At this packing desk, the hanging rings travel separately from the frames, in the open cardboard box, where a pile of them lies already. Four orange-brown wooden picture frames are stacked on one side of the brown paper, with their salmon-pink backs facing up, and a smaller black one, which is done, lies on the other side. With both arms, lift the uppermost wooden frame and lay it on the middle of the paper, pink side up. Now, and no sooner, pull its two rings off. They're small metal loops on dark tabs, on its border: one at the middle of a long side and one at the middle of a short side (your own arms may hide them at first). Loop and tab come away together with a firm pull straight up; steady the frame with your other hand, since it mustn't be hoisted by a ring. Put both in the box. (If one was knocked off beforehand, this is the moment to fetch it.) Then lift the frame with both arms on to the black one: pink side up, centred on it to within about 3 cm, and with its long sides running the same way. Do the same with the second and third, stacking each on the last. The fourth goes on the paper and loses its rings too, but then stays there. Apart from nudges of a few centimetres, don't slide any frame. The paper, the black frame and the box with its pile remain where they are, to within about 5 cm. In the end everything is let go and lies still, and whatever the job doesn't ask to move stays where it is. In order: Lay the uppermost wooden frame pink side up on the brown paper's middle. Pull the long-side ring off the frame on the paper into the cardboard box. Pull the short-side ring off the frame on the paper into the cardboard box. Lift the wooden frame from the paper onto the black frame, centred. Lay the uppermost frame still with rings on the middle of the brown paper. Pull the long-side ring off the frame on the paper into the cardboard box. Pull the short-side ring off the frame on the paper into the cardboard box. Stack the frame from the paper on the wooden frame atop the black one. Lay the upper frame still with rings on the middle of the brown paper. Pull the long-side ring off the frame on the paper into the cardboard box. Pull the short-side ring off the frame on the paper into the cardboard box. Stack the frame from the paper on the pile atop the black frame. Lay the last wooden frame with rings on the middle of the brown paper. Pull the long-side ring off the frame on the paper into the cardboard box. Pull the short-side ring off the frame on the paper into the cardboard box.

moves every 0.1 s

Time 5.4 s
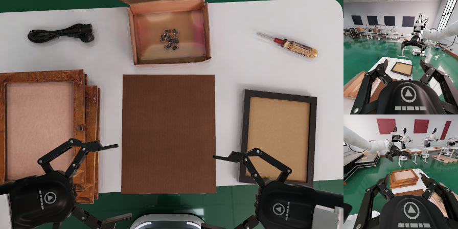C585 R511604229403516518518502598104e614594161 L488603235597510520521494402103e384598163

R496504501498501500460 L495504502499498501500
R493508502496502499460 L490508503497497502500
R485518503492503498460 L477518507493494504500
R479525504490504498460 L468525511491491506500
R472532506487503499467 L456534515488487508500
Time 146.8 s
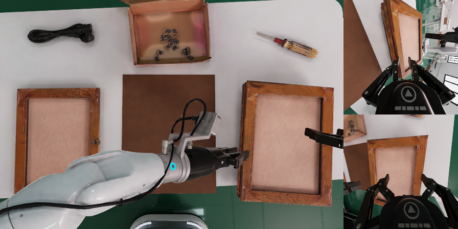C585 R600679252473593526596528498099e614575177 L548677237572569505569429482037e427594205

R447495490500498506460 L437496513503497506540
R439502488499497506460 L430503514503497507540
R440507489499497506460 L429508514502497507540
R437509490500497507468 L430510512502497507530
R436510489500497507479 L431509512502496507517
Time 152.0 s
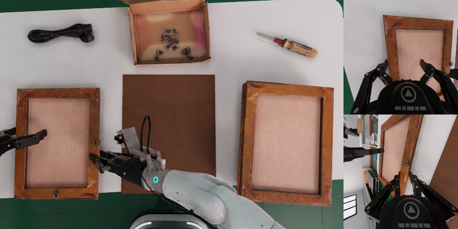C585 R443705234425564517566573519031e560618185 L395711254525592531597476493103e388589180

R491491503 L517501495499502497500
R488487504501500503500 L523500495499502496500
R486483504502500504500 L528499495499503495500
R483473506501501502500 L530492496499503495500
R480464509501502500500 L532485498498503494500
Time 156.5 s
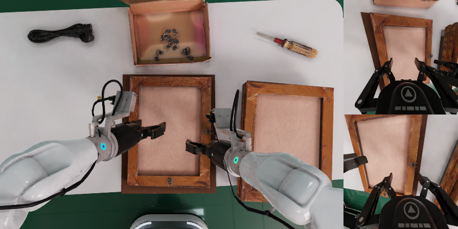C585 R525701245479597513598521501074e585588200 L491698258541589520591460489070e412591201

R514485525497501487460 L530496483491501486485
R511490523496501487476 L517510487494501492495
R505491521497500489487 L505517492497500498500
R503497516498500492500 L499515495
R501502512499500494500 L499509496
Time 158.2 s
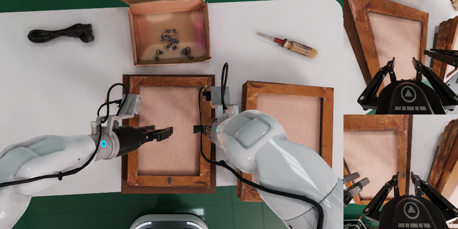C585 R531701255500600507600500498042e562582210 L497702254550586514587451492060e414595199

R499501495 L497505497
R499501493 L497505497
R502503494500500500493 L497504497
R502504496500500500493 L497504497
R502504497500500500495 L497505497
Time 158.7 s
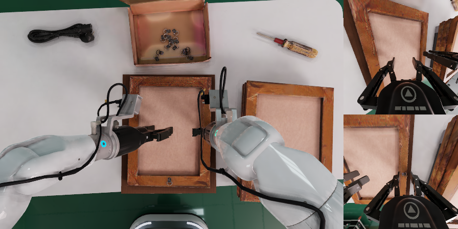C585 R530702253500600507600500499036e564583210 L497702254550586514587451492060e414595199

R501503498 L497505497
R501502499 L497504497
R502502499 L497504497
R502502499 L497505497
R502503499 L497505497
R502503499 L497504497
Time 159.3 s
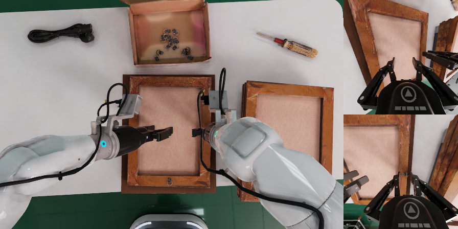C585 R530703253499600507600501499035e564584209 L497702254550586514587451492060e414595199

R502502499 L497504497
R501502499 L497505497
R501502500 L497505497
R501503499 L497504497
R500503499 L497504497
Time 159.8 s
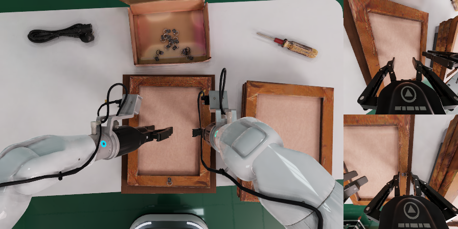C585 R531703253500600507600501499035e564584209 L497702254550586514587451492060e414595199

R500500500 L497504497
L497504497
R500499500 L497504497
L497504497
R500499500500500500464 L497504497
R500499500500500500464 L497504497
R500499500500500500475 L497504497
R498498499500500501478 L497504497
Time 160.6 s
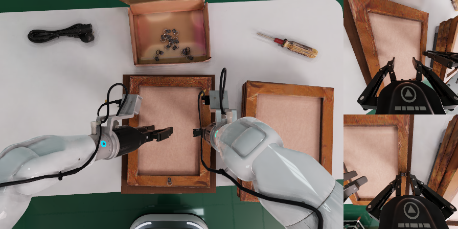C585 R531703253500600507600500499023e564584209 L497702254550586514587451492060e414595199

R498498499500500501478 L497504497
R499498499500500500478 L497504497
R498497500 L497504497
R498496500 L497504497
R498494500 L497504497
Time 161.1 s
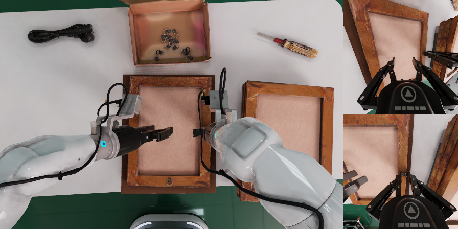C585 R531703253500600508600500499023e564583209 L497702254550586514587451491060e414595199

R498493500 L497504497
R498492500 L497504497
R499492499 L497504497
R500488500 L497504497
R501484501 L497504497
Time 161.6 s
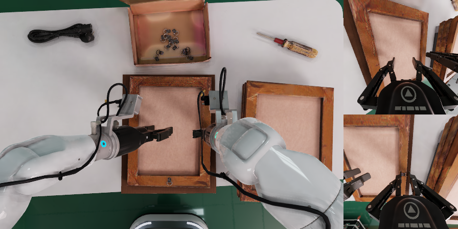C585 R531699252500600507600500500023e565582210 L497702254550586514587451491060e414595199

R501489502 L497504497
R501495503 L497504497
R500498501 L497504497
L497504497
L497504497
L497504497
L497504497
L497504497
L497504497
L497504497
L497504497
R498491514506499502490 L497504497
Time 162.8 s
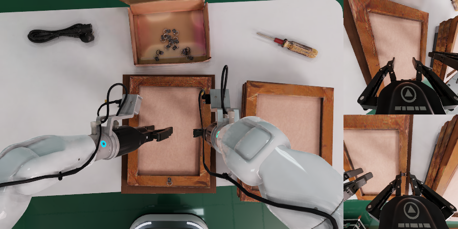C585 R531697253500600508600500499023e565580210 L497702254550586514587451491060e414595199

R495481527512498504490 L497504497
R494481548518496506490 L497504497
R494488560522496506490 L497504497
R493495563523496506490 L497504497
R491500558521495506490 L497504497
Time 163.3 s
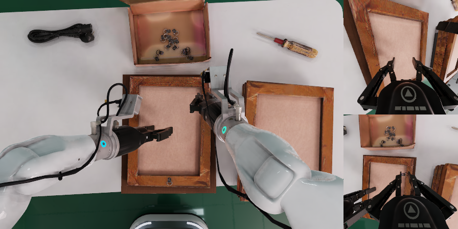C585 R525688278489591539599509507023e577582206 L497702254550586514587451491060e414595199

R492501557521495506490 L498504497
R491502557521496507490 L498504497
R492507552518496506490 L497504497
R492513547516497505490 L497504497
R488524535509498503490e473527495 L498504497
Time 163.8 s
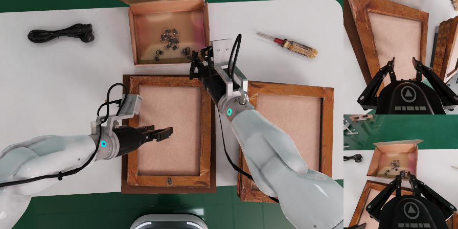C585 R521688311476569569597515519023e577595200 L497702254550586514587451491060e414595199

R484534521503498502490 L498504497
R482532514 L497504497
R483525513 L497504497
R486510510501500501514 L498504497
R489499507501500502514 L498504497
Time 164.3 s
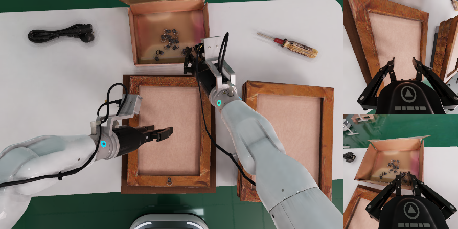C585 R517700317474568569597516520027e562599202 L497702254550586514587451491060e414595199

R493498502500499501512 L497504497
L497504497
L498504497
L498504497
L497504497
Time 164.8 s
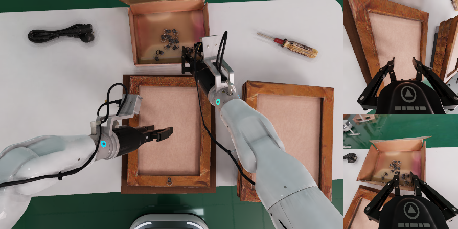C585 R516700317474567569596517521035e562599202 L497702254550586514587451491060e414595199

R502489493 L497504497
R505478486 L498504497
R514464471502494495500e563496482 L498504497
R526458460502490492500e574488478 L498504497
R532472449500482489500e571475480 L498504497
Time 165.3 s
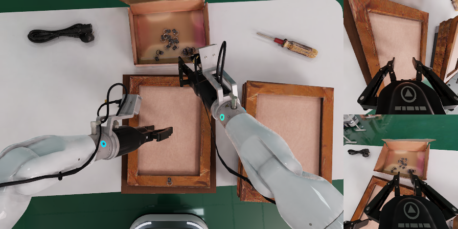C585 R514688303467569565593513534035e580596198 L497702254550586514587451491060e414595199

R533492446498477487500 L498504497
R528501448497477488500 L498504497
R519496453498476489500 L498504497
R515494455499476490500 L498504497
R512494455499476490500 L498504497
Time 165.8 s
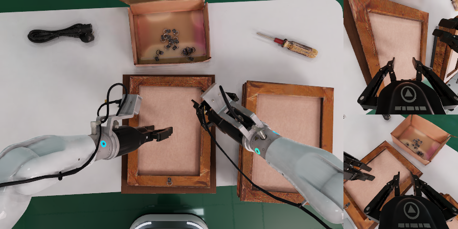C585 R522689277458579546572498569035e597579195 L497702254550586514587451491060e414595199

R508498454498476490500 L498504497
R505501452497476489500 L498504497
R499503451496475489500 L498504497
R495503451496473489500 L498504497
R487504453496473489506 L498504497
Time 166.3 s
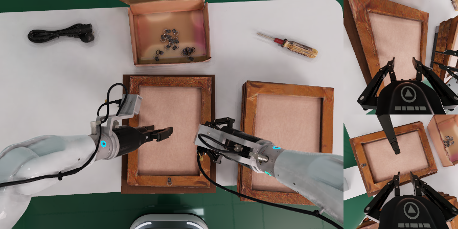C585 R524690252459589522532491594035e599572196 L497702254550586514587451491060e414595199

R482505453496473489506 L498504497
R475506454496472489500 L498504497
R472506456497471489500e460499526 L498504497
R466507456498471489500e450501527 L498504497
R463508455498471489500 L498504497
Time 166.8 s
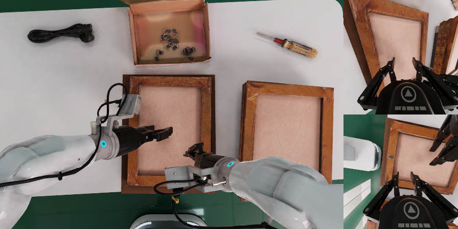C585 R514693230473596500484496599040e583570207 L497702254550586514587451491060e414595199

R464509457498472490500 L498504497
R466510462500474491500 L498504497
R477515476501484494500 L498504497
R486519486502491497500 L498504497
R496515494501497499500e494518497 L498504497
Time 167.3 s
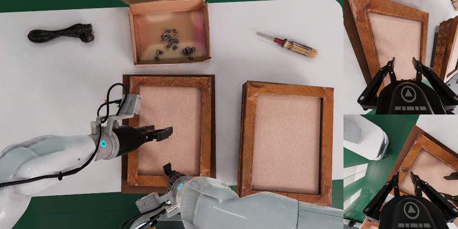C585 R502699216487599494453500588040e560571213 L497702254550586514587451491060e414595199

R498507494e501514497 L498504497
R500503495 L498504497
R503503498 L498504497
R501502499 L498504497
L498504497
L498504497
L498504497
R499503497 L498504497
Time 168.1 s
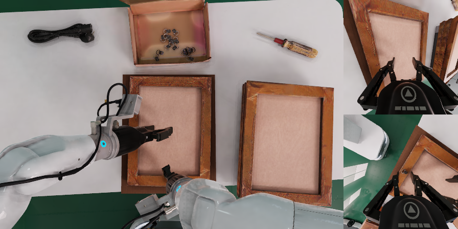C585 R501701215487599493452500588040e561575213 L497702254550586514587451491060e414595199

R497504496 L498504497
R496504495 L498504497
R496505495500499500495 L498504497
R497506496500499500495 L498504497
R498505497e500512497 L498504497
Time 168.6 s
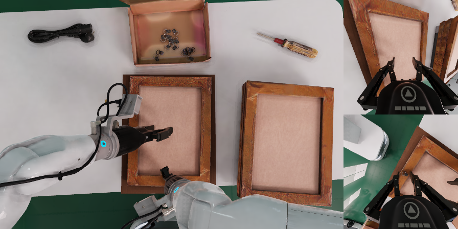C585 R500703214487599494452499587037e560576212 L497702254550586514587451491060e414595199

R499504498e501513496 L498504497
R501504497 L498504497
R502503498 L498504497
R501502500 L498504497
R500500500 L498504497
L498504497
L498504497
L498504497
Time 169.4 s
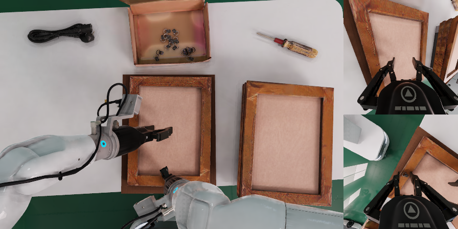C585 R500703213487599493451500587036e560579211 L497702254550586514587451491060e414595199

R500500500500500500464 L498504497
R500500500500500500464 L498504497
R500500500500500500474 L498504497
R501501498500500500479 L498504497
R501501498500500500479 L498504497
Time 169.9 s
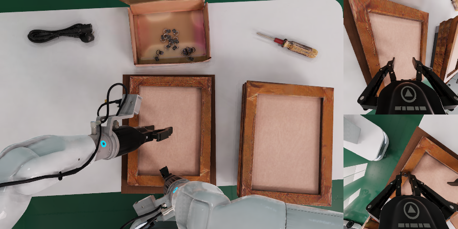C585 R500703214487599494452499588022e560579212 L497702254550586514587451491060e414595199

R501501498500500500479 L498504497
R500499499 L498504497
R499498499 L498504497
R499496499 L498504497
R499494499 L498504497
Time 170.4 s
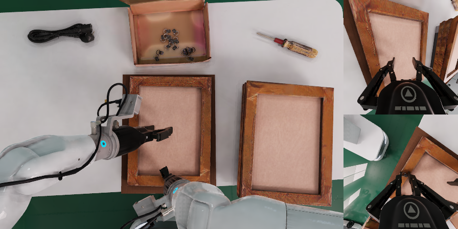C585 R500703214487599494452499588022e560579212 L497702254550586514587451491060e414595199

R500493499 L498504497
R501492498e503502499 L498504497
R501489499e504501499 L498504497
R502488500 L498504497
R501492500 L498504497
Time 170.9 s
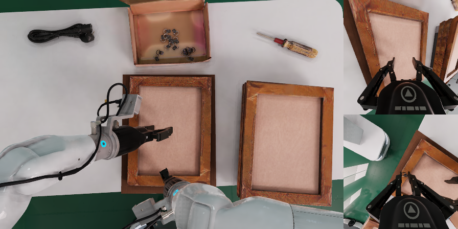C585 R500698213487599493452500588022e561578212 L497702254550586514587451491060e414595199

R500496502 L498504497
L498504497
L498504497
L498504497
L498504497
L498504497
L498504497
R507490507498507502490 L496500497499500502500
R515480513496514505490 L495496497
R529483533498522508490 L494489498500500503500
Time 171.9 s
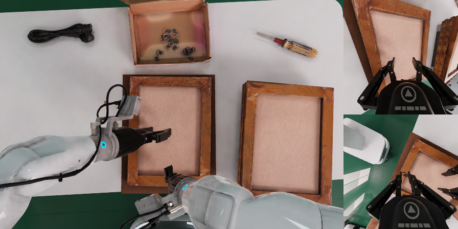C585 R502693216481598491462501592022e569576210 L495702252547587513588453493060e413594200

R537490545499527510490 L494482502501499503500
R542496550501530511490 L492476505501500504500
R542498547502530511490 L488474507501499505500
R537500545503529510490 L485474511502499505500
R532501546504529510490 L482476511502499505500
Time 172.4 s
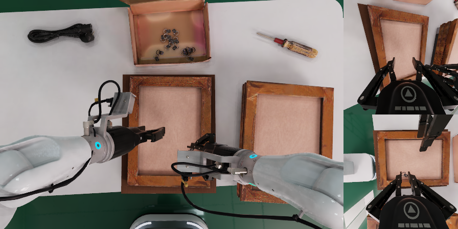C585 R516689241461592509510494599022e594578198 L490692254540590514592460494060e411586203

R525501547504529510490 L479478512501498505500
R522502546504529509490 L479478513501498505500
R515502548504528509490e510519482 L480478513500498504500
R509502547504527509490e503522486 L480479512500499504500
R503505547503527510490 L480479513501498505500
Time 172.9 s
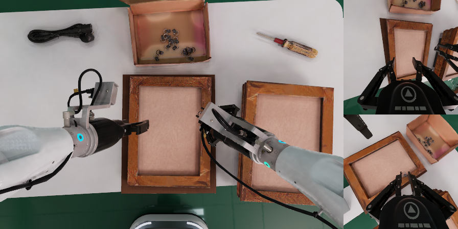C585 R523687265458583536555492583022e601584189 L480684258532593515595468497060e410578205

R499506547502525511490 L482479513501498505500
R492503551502524512490 L484481511501499504500
R490503552502525511490 L487483510501499503500
R486503550502525511490 L489487507
R483503549503524511490 L491489506500499502500
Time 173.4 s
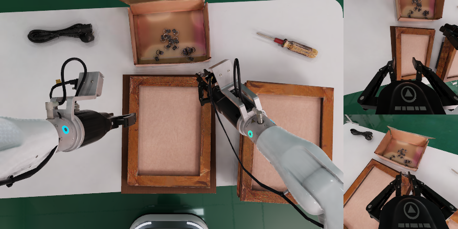C585 R524686293465573559588504547022e592595191 L471676262526595516597474499060e410571207

R482510546502521510490 L494492504
R480516541501518509490 L498493504
R479524531500511506490 L500496502
R476529523500504503490 L501497502
R482528516 L502498501
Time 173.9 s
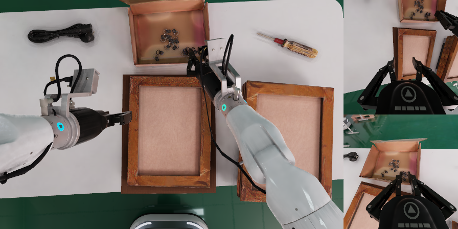C585 R519696314475568569597514521022e568605196 L469674263524596516597476500060e411570207

R483520515 L502498501
R488509510501500502515 L502498501
R492499506501501502515 L502498501
R495497502500500501513 L502498501
L502498501
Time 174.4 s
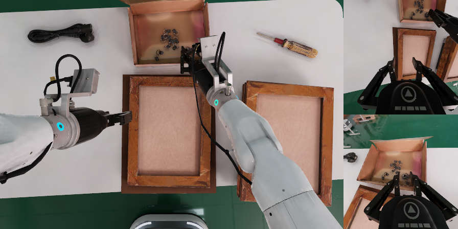C585 R515700317474567569596516521035e560603200 L469674263524596516597476500060e411570207

L502498501
hold
hold
R503490492
R505478485
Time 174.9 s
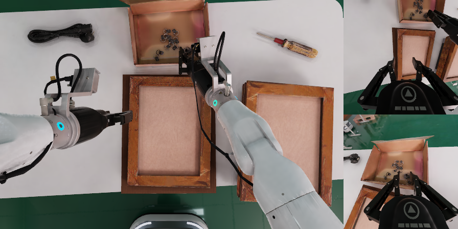C585 R513696315473567569596518521035e564602199 L469674263524596516597475500060e411569207

R519464474499498497500
R533461465495500496500
R541465458487501496500
R541466456483501496500
R539462461482501496500
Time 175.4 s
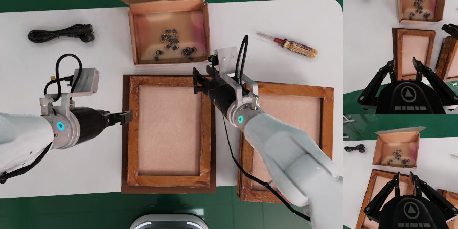C585 R524681293475581552597518519035e584591199 L469674263524596516597475500060e411569207

R535464463482500496500
R526471475487500498500e506469509
R518478486492501499500e503481505
R509491492496501500500
R503496498
